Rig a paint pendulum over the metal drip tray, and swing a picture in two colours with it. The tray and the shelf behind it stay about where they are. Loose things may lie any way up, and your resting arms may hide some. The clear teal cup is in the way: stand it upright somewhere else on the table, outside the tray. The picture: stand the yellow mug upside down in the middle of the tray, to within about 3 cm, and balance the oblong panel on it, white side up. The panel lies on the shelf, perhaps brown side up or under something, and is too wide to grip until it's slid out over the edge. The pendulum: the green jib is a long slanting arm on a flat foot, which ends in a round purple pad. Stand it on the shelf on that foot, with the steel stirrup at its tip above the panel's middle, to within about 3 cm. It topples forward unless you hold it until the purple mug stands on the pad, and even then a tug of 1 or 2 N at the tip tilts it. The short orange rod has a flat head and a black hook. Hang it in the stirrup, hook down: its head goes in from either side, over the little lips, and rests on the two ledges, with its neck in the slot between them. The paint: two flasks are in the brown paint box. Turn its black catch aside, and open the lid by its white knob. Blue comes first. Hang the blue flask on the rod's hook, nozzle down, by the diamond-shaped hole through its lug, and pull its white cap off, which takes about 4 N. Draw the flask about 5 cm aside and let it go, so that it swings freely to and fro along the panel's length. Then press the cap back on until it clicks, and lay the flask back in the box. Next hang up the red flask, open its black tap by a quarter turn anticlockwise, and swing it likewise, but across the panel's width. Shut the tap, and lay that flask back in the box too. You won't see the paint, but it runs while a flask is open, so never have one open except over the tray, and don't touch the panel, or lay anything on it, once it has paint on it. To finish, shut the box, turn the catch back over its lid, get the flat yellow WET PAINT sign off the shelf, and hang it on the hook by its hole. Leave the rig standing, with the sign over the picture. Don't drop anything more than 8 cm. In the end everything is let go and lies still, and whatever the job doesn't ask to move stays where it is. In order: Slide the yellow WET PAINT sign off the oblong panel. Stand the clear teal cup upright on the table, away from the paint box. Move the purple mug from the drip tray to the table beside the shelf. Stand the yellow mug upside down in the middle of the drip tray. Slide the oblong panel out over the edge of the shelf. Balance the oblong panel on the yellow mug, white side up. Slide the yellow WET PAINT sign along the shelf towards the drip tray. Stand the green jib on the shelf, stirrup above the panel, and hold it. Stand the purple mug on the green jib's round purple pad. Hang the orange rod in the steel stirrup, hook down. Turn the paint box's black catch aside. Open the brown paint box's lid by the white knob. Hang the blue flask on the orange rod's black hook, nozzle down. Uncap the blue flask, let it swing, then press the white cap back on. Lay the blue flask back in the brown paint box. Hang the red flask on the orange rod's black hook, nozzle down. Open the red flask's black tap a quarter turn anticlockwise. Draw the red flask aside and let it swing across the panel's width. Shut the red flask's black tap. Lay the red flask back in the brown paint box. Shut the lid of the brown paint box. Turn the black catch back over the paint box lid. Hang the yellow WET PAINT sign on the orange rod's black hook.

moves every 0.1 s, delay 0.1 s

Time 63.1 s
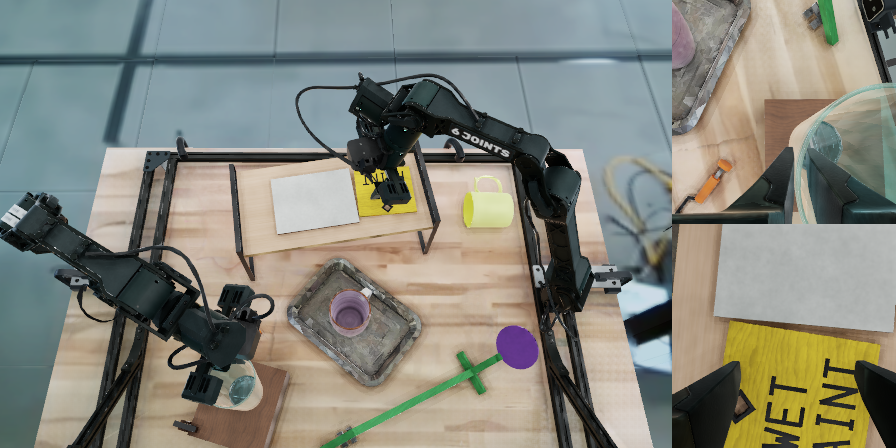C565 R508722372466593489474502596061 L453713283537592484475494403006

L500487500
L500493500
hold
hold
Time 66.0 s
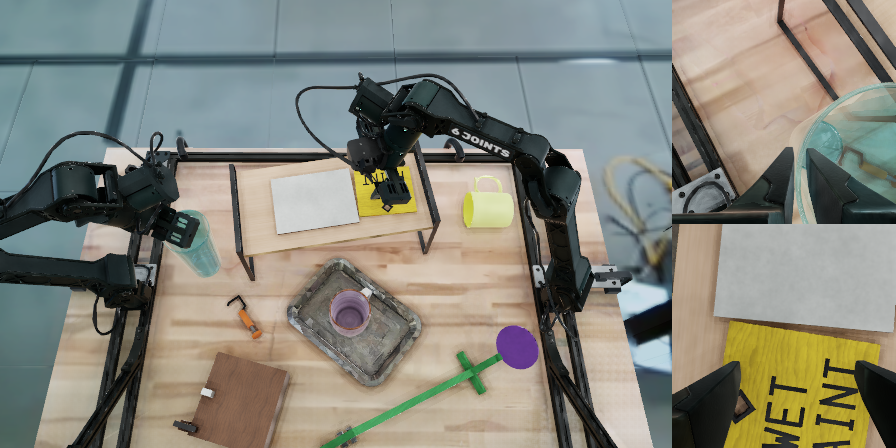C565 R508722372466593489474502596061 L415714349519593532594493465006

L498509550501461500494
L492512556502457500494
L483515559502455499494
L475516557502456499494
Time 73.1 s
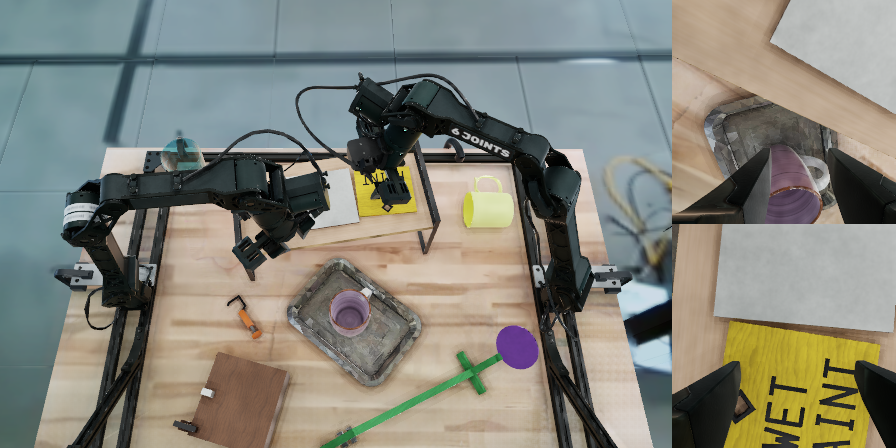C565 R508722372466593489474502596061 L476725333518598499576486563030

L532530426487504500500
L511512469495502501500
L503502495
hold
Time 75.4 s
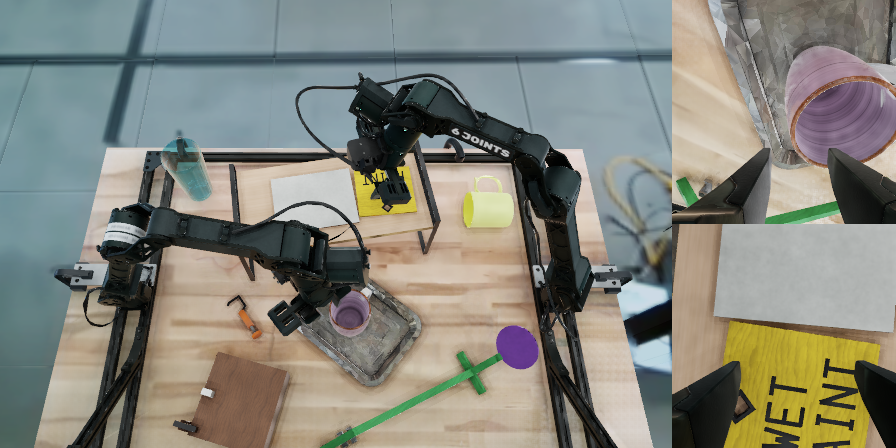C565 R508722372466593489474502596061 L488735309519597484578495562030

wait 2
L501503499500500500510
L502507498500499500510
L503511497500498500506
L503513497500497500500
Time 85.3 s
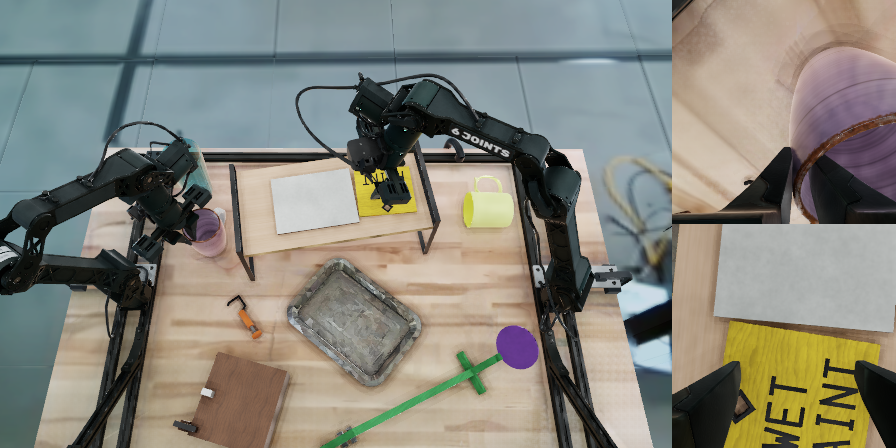C565 R508722372466593489474502596061 L413750352519597482557504582012

L499501500500500500519
hold
hold
hold
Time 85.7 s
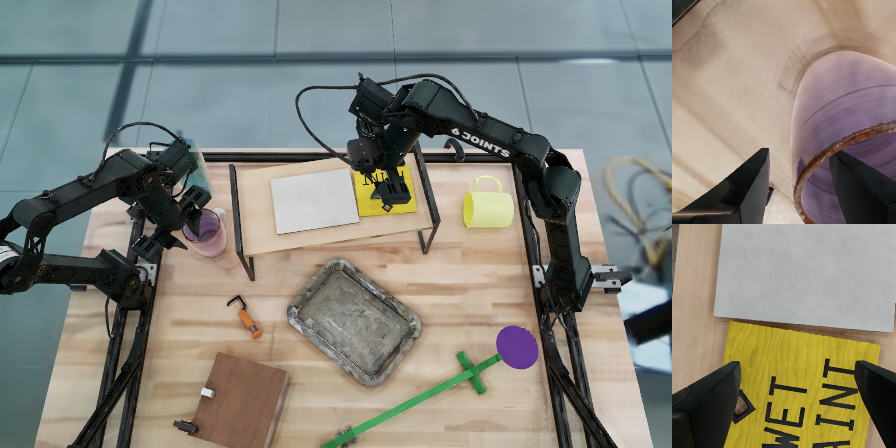C565 R508722372466593489474502596061 L413750352519597483557504582031

hold
L499496501
L498492501
L498488502
L497486502
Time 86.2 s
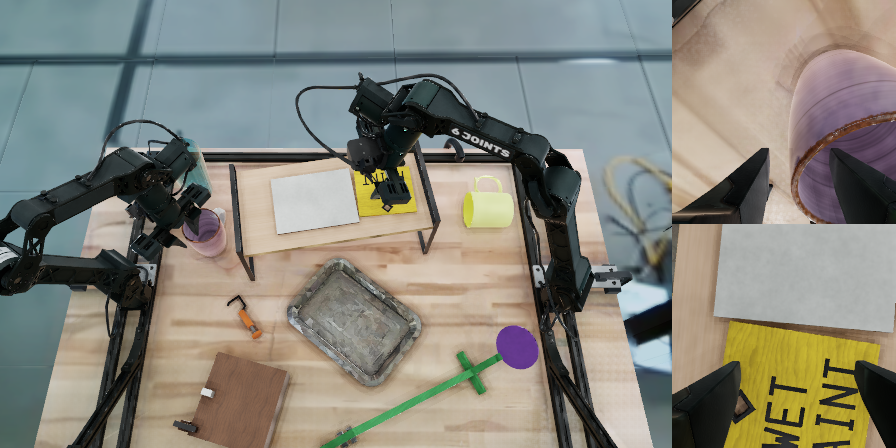C565 R508722372466593489474502596061 L412747352519597483557504582031

L497485503
L497489502
L498489502
L497488502
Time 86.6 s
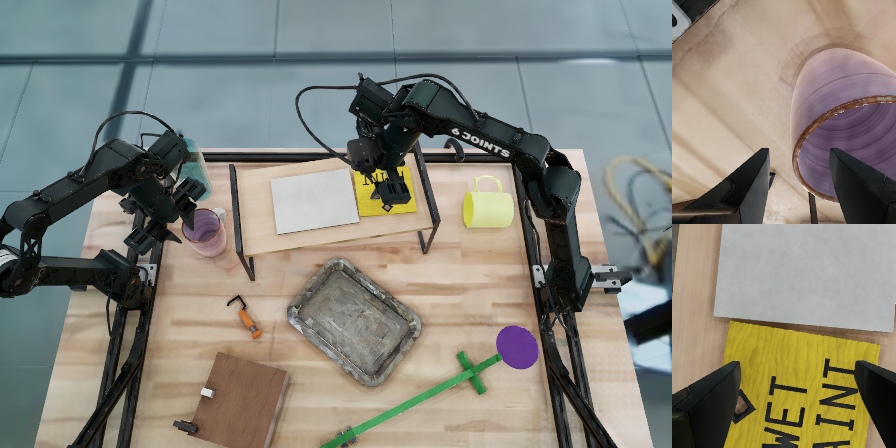C565 R508722372466593489474502596061 L412742353519597483557503582031

L497486502
L496485502
L497485502
L497490501
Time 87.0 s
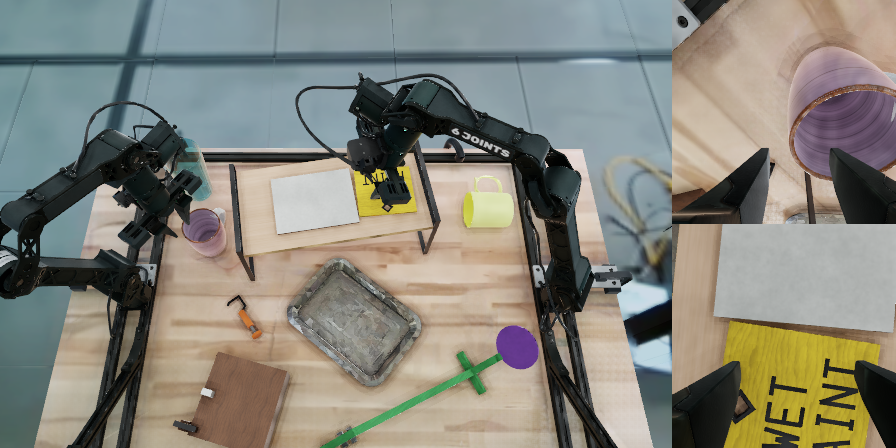C565 R508722372466593489474502596061 L410736354519597482557504582031

L499495501
hold
hold
hold
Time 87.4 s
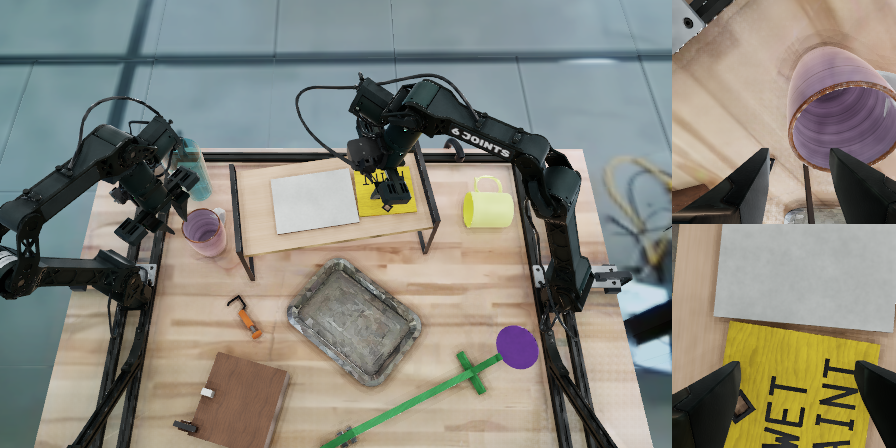C565 R508722372466593489474502596061 L410735354519596482557504582031

hold
R501500502500502500500
R506498505498508500500
R512495510496516500500
R518492515494523500500
R522491518493528501500
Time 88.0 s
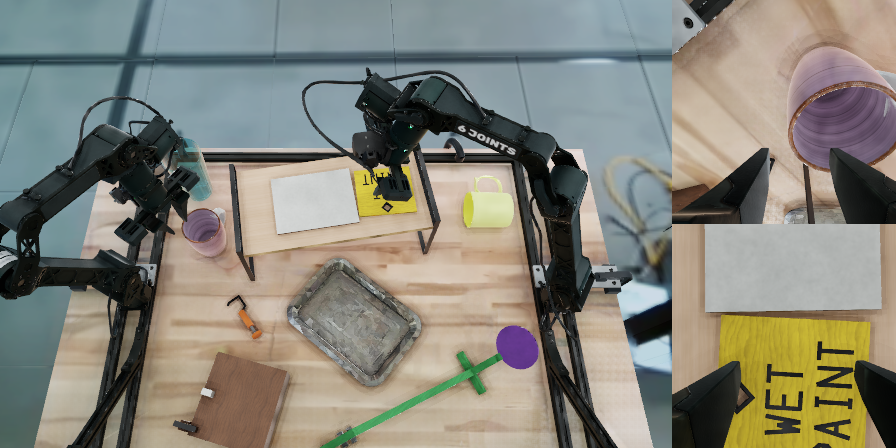C565 R512720375464593491492506600061 L410735354519596482557504582031

R525491519492531501500
R526492518492533501500
R526491517492533502500
R525493515492530502500
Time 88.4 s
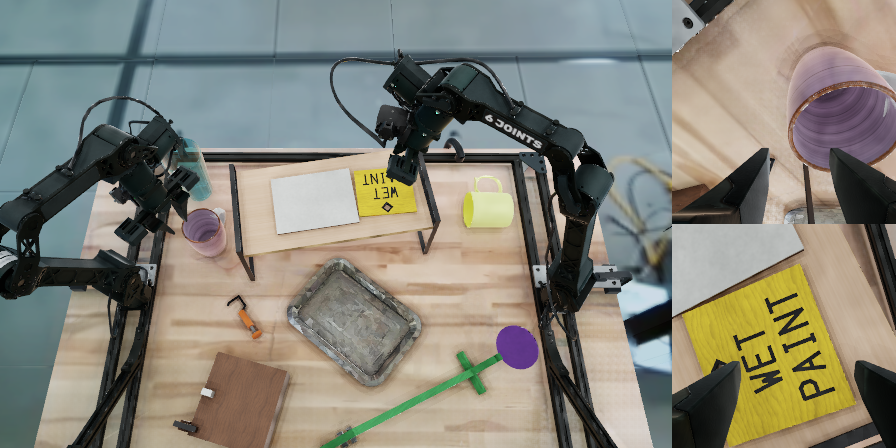C565 R522717382461592499537516592061 L410735354519596482557504582031

R522494512492526502500
R517496508494520502500
R511498505497512501500
R504499502499505501500
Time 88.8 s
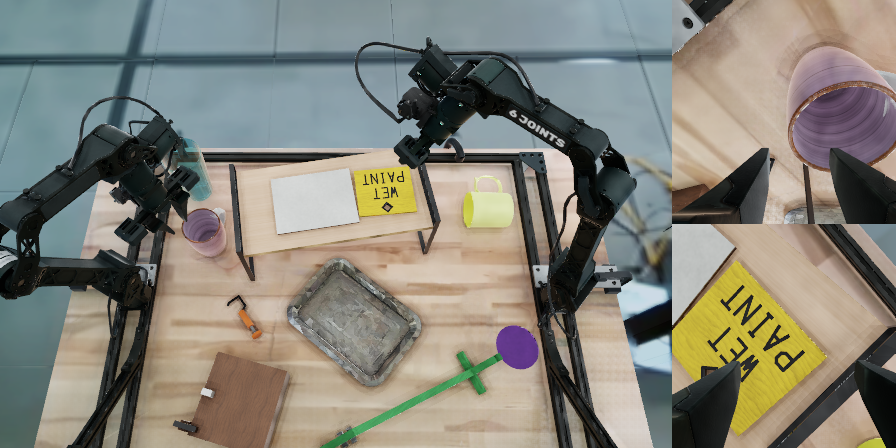C565 R529715386459591504561524575061 L410735354519596482557503582031

hold
hold
hold
hold
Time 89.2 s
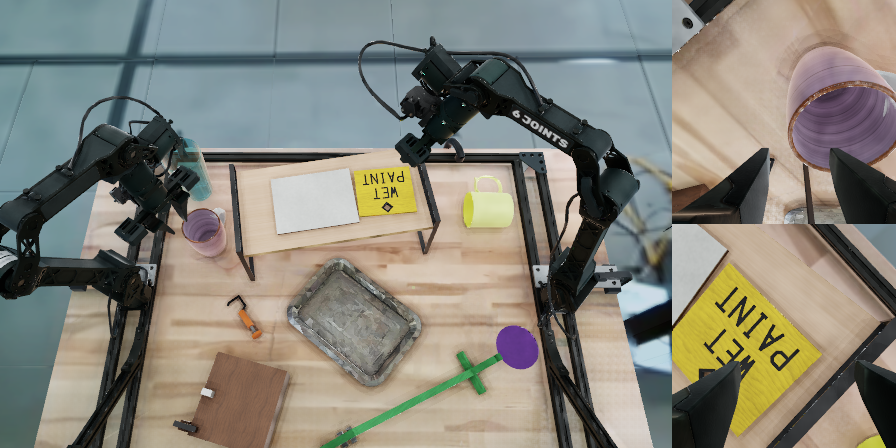C565 R529715386459591504562524575061 L410735354519596482557503582031

R501500501
R503501502499503500500
R506501503498508501500
R510503504497512501500
R513503506496515502500
R516505507494518502500
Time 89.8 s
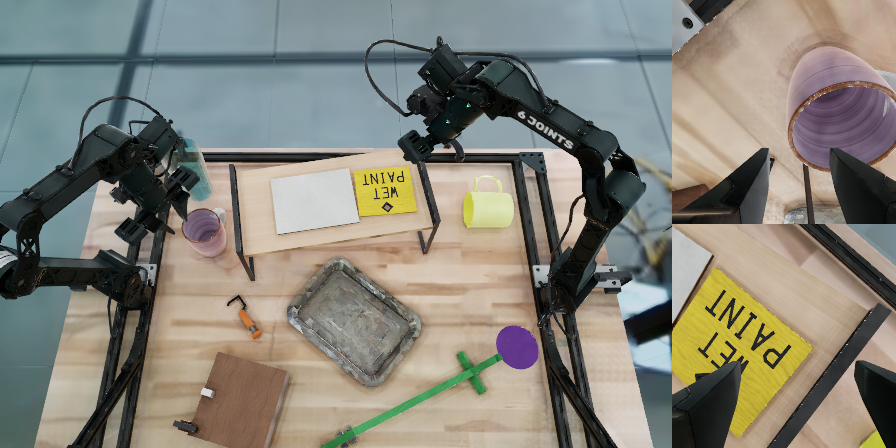C565 R533716388459591507571527564061 L410735354519596482557503582031

R519505507494522503500
R521507507493524503500
R523508507493526504500
R525510507492528505500
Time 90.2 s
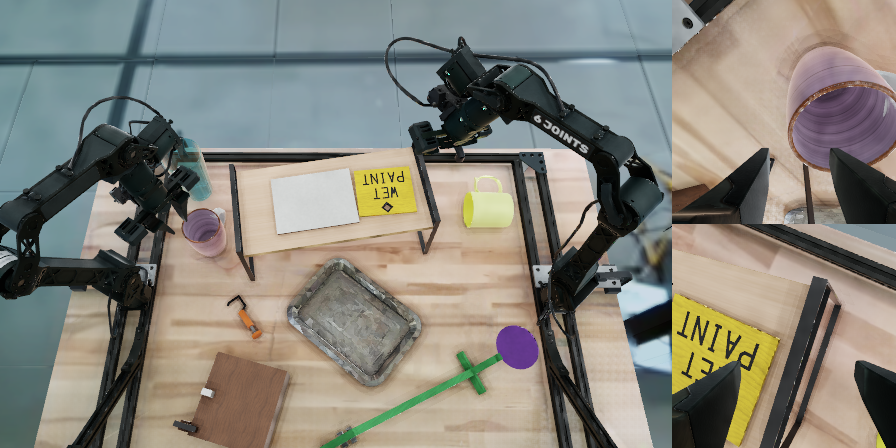C565 R540718390458590511585535540061 L410735354519596482557503582031

R526511506491530506500
R527512505491531506500
R528513504491532506500
R529513503491532507500
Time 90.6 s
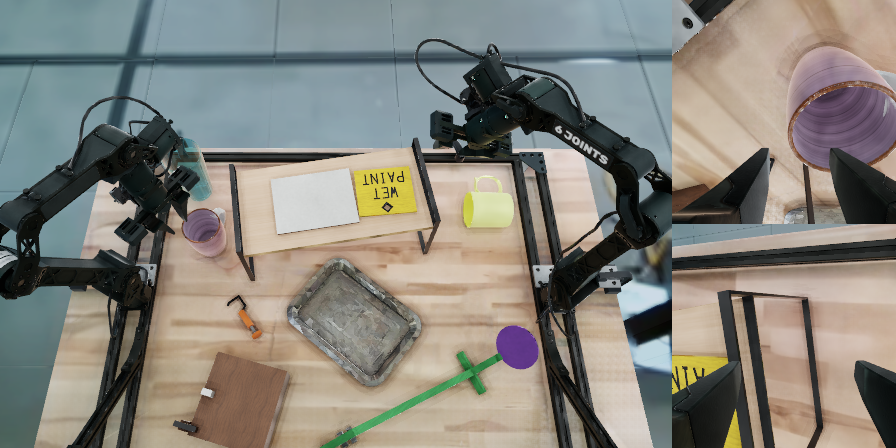C565 R550722392458589519590543497061 L410735354519596482557503582031

R530515502491532508500
R529516501491532509500
R528516500492532509500
R526516498492531509500
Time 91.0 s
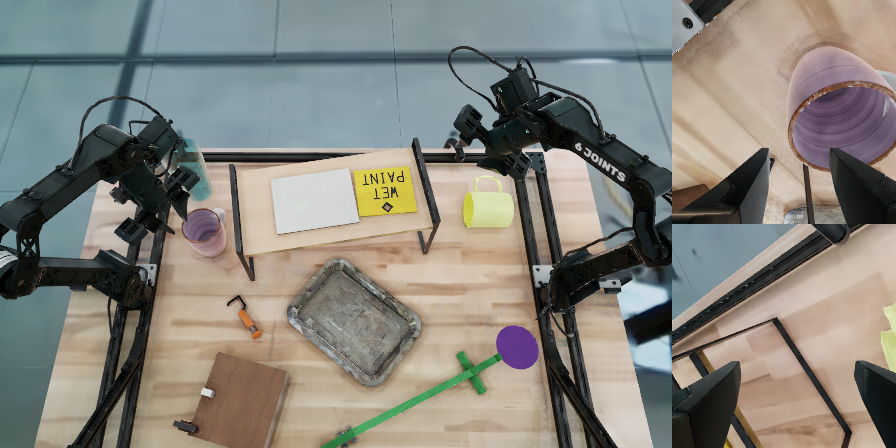C565 R562728393459587528574549454061 L410735354519596482557503582031

R526516497492530509500
R524516496493528509500
R522516496494526509500
R521516496494525509500
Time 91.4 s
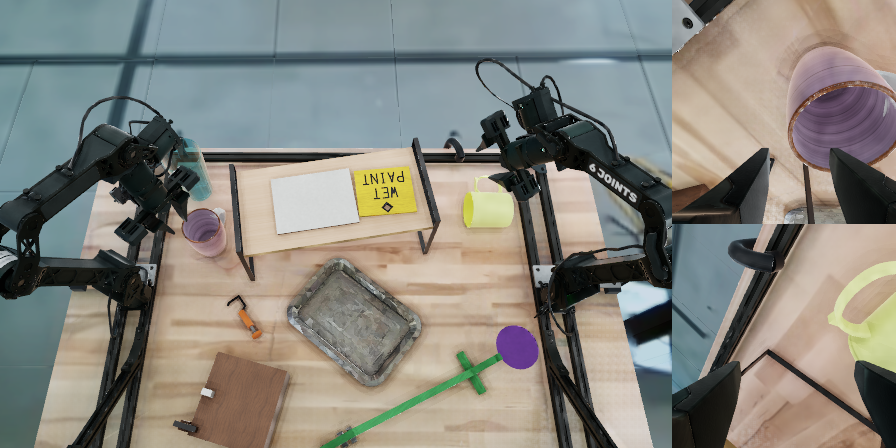C565 R573735391463585536538550422061 L410735354519596482557503582031

R518514495495522508500
R516512496496519507500
R513511496496516506500
R511509497497513505500
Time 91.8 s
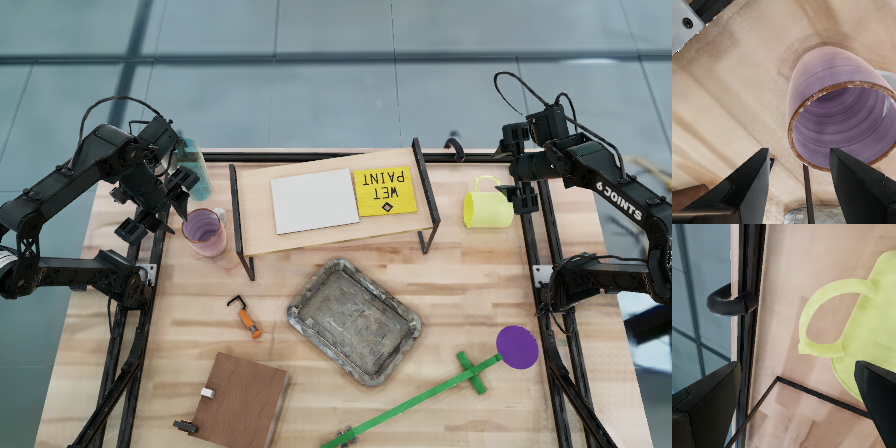C565 R579739389465584541510547412061 L410735354519596482557503582031

R508506498498509504500
R505504498499506502500
R502502499
hold
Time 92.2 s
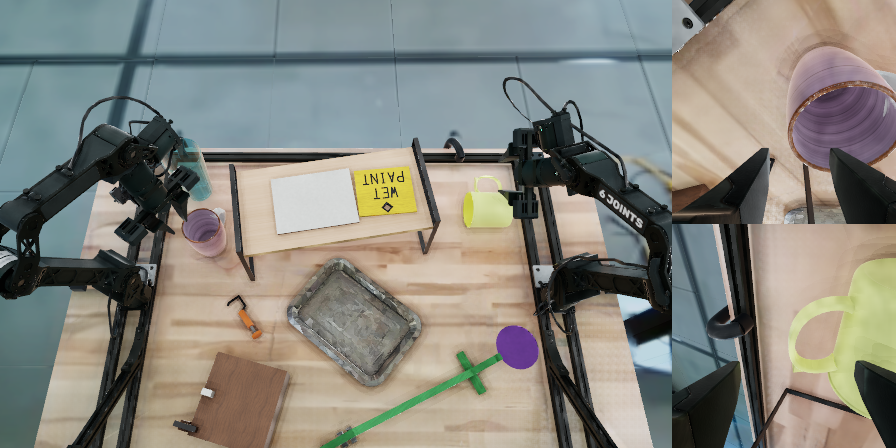C565 R581741388466584543500546411061 L410735354519596482557503582031

hold
hold
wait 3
R498503502500500500466
R498505503500500500466
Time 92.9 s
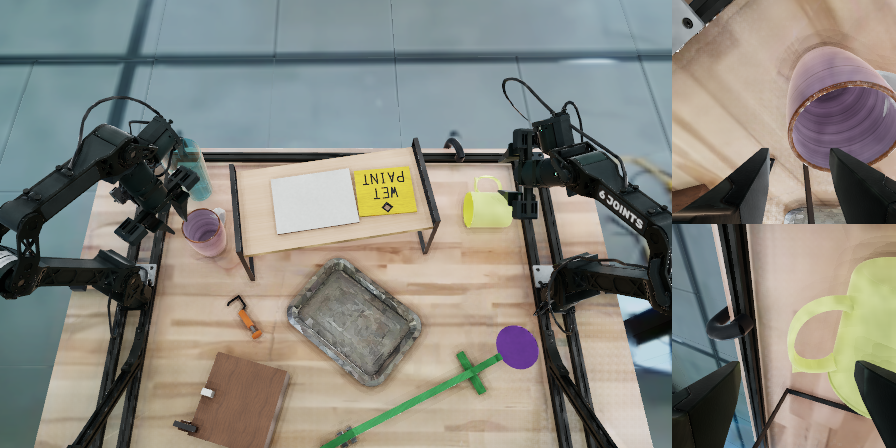C565 R581741389466584543500546411055 L410735354519596482557503582031

R497509505499500500477
R496512506499500500494
R497509505
R496509505
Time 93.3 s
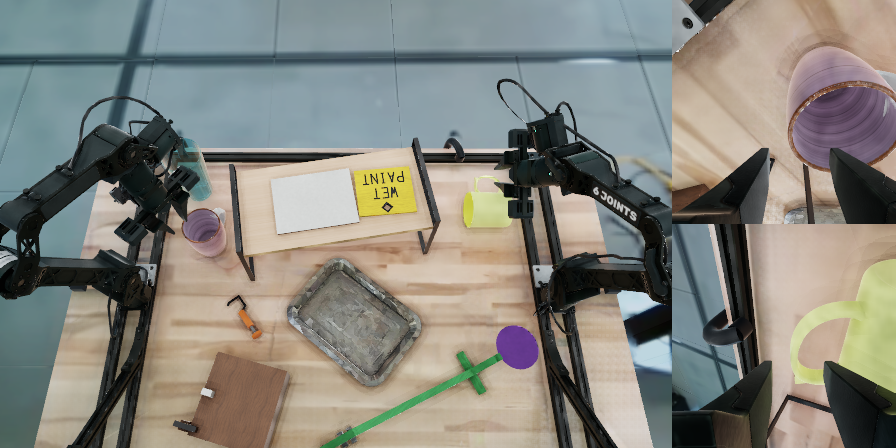C565 R580745391466584543500546411027 L410735354519596482557503582031

R496511506
R496511505
R497510505
R497510505
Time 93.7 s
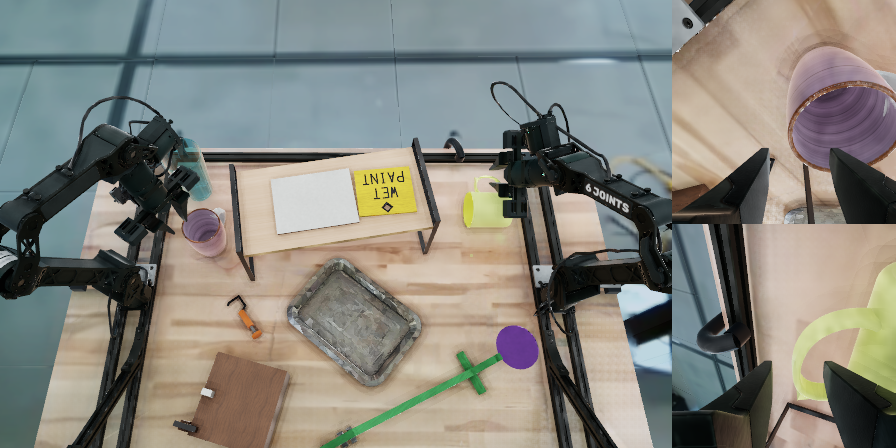C565 R578749393466584543500545411027 L410735354519596482557503582031

R497506503
R497506502
R497508503
R498506502
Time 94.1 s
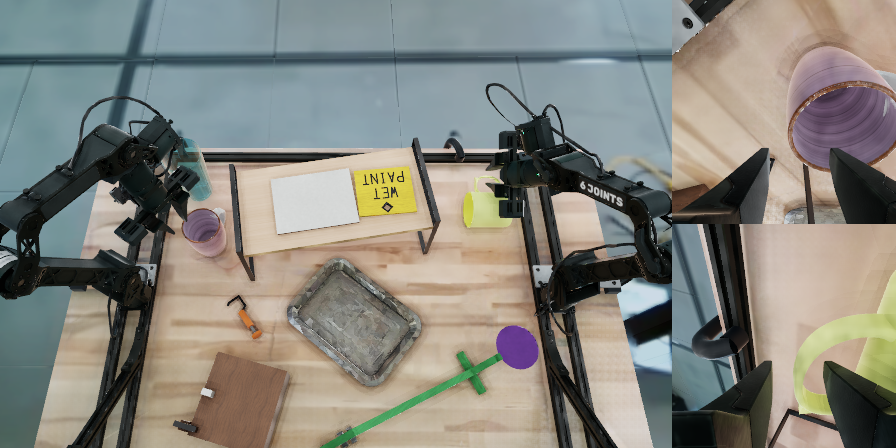C565 R577751394466584543500545411027 L410735354519596482557503582031

R500503501500501500473
R500501500500501500473
R500500500500501500485
R500500500500500500494
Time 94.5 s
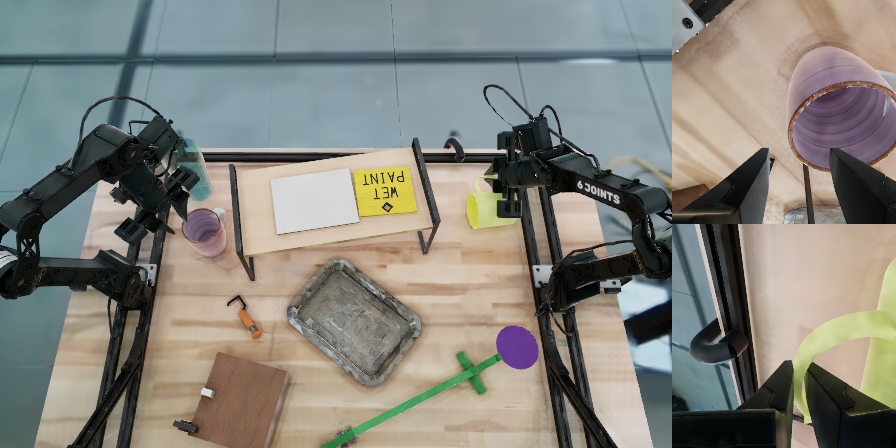C565 R577752395467584543500546411006 L410735354519596482557503582031

R500500500500500500494
R500500500500500500494
R500498500
R500495500
R500491500
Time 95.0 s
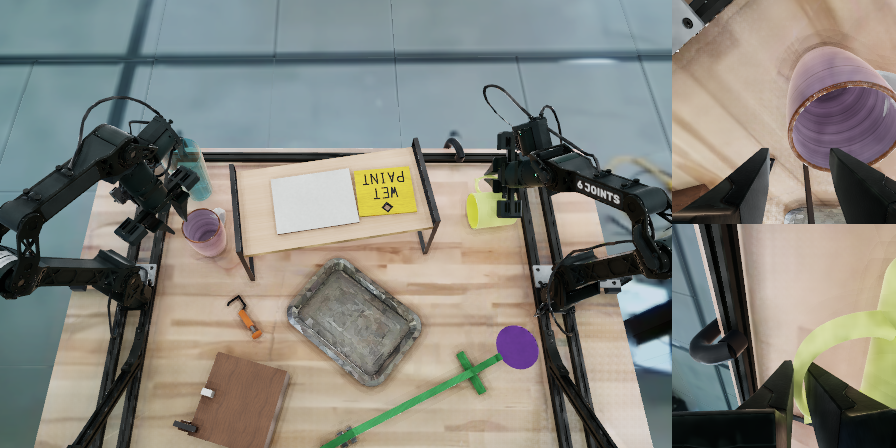C565 R577752395467584543500545411006 L410735354519596482557503582031

R500488500
R500486500
R500485500
R500484500
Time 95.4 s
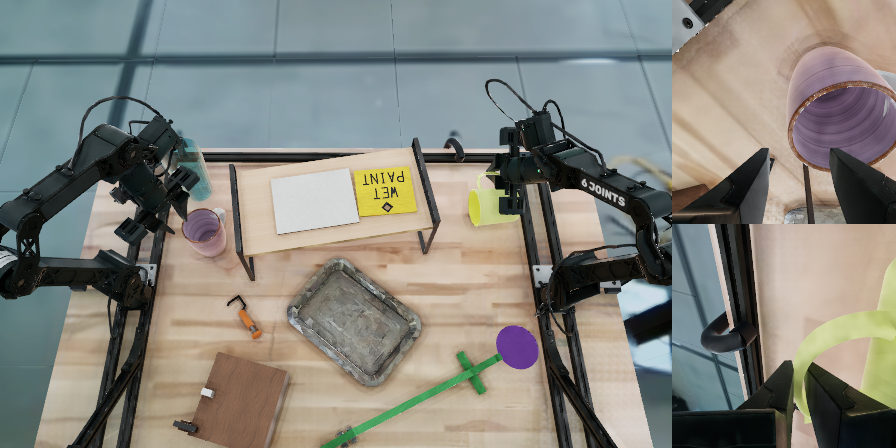C565 R577747395467584543500545411006 L410735354519596482557503582031

R500488500
R500494500
hold
hold
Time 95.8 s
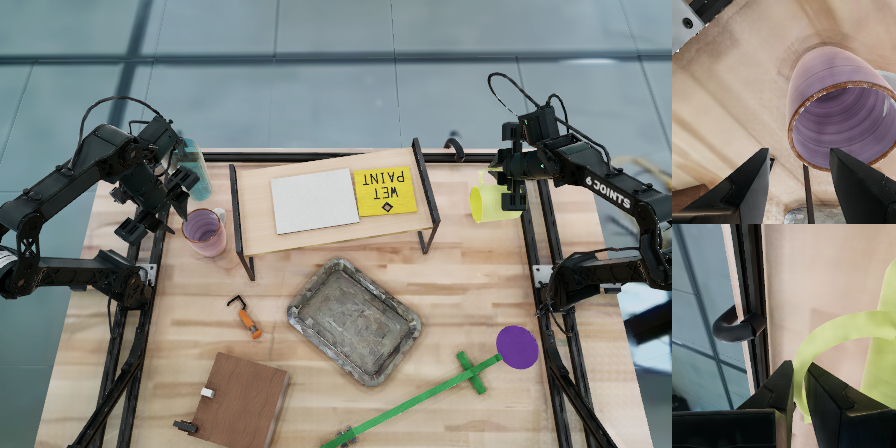C565 R577744395467584543500545411006 L410735354519596482557503582032

hold
R498499498501499500494
R492497493502495499494
R483494485505489498494
R477492476507483497494
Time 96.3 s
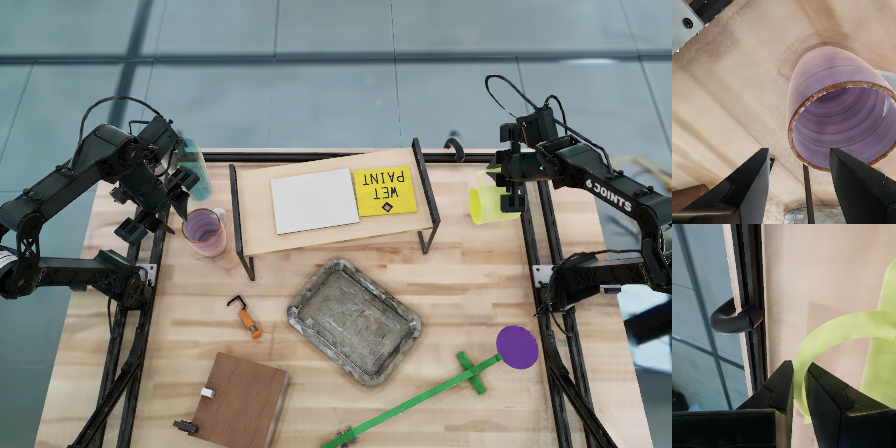C565 R575743393465583543504547412006 L410735354519596482557503582032

R472491467509478496494
R471490460511475496494
R471491454512472496494
R473491449514470496494
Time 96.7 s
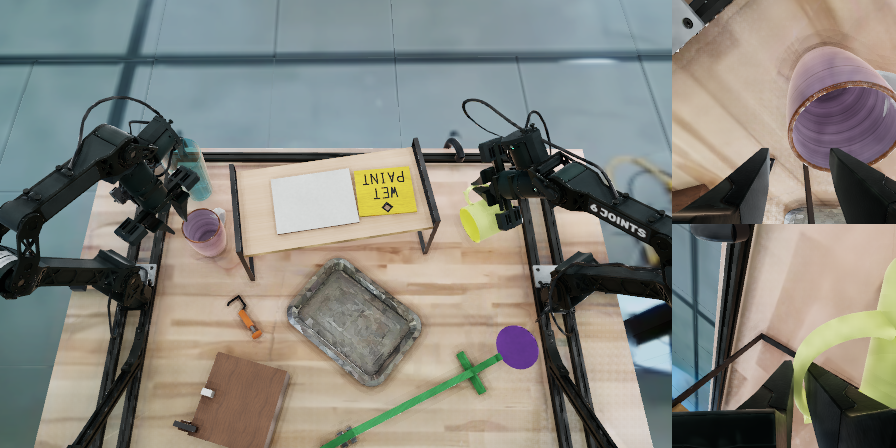C565 R563739377454579541537559428006 L410735354519596482557503582032

R477492447515468497494
R482493445516468499494
R487495446516468500494
R491496447515469501494
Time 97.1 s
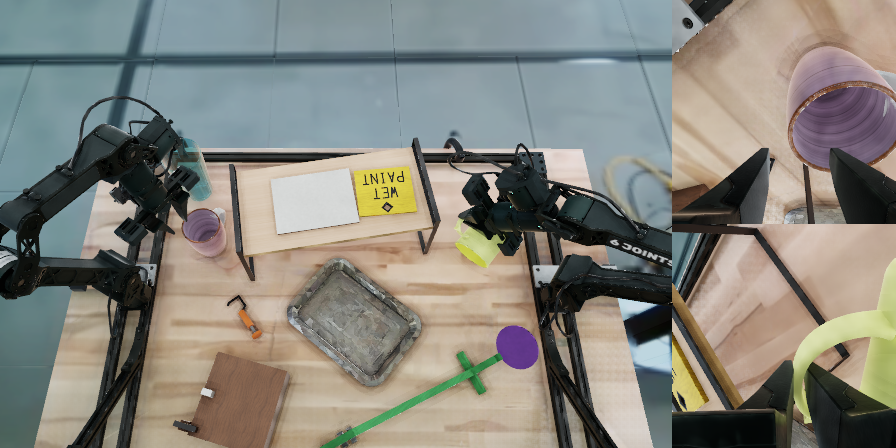C565 R555736355439572533563570465006 L410735354519596482557503582032

R495498451515470501494
R498499455514473502494
R501500461512476503494
R503501467510479503494
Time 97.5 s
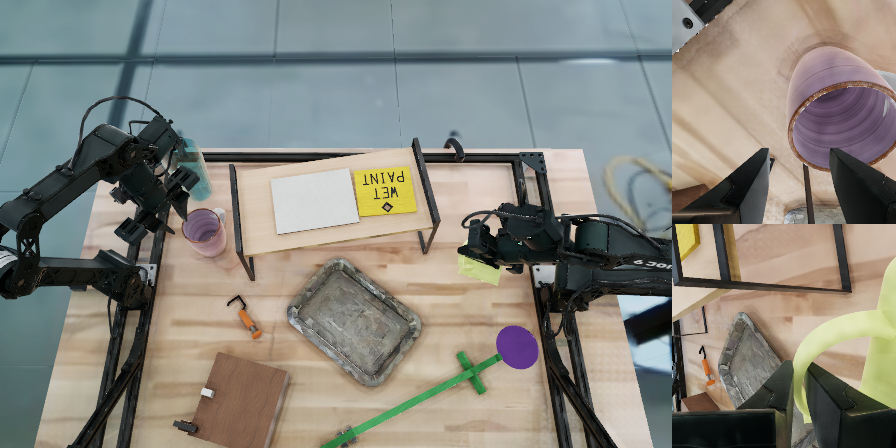C565 R553735339428566521567574501006 L410735354519596482557503582032

R503502474509483503494
R503502481507487502494
R502501489504492502494
R501500496501497501494
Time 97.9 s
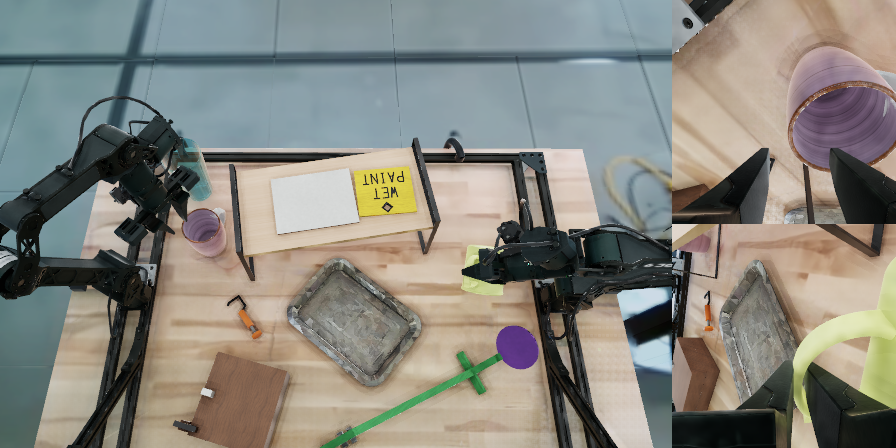C565 R555735329421560511561576523006 L410735354519596482557503582032

hold
hold
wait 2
R498499499
R495498498501498500494
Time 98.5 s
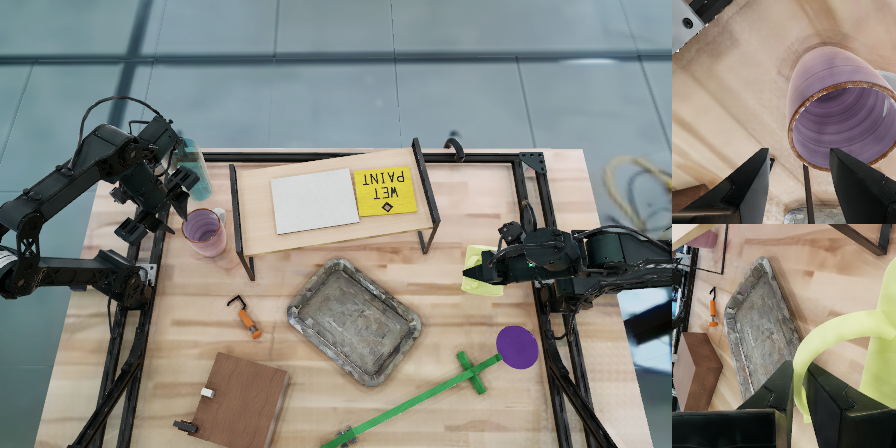C565 R555735328420560510560576525006 L410735354519596482557503582032

R491496496503495501494
R487495494505492502494
R482495492506489502494
R478494490507488503494
